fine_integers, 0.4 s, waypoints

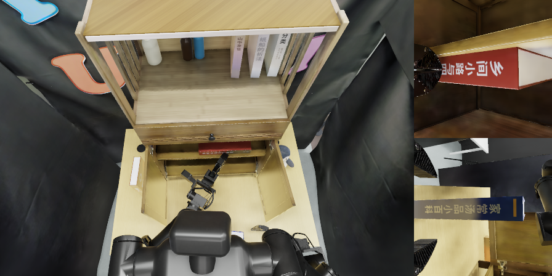R 84 -225 127, 13 96 -24, 99 -13 0, 86. L 445 -107 374, 83 -55 -1, 0 -1 100, 0. Camera 24 -26 1427, 44 0 -90, -3 -100 -2
8391,-22466,12659,-14976,-13055,-11659,8556,44451,-10657,37405,14392,7686,7687,0

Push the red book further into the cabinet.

8379,-22465,12681,-14979,-13038,-11671,8532,44780,-10534,37399,14405,7708,7679,0
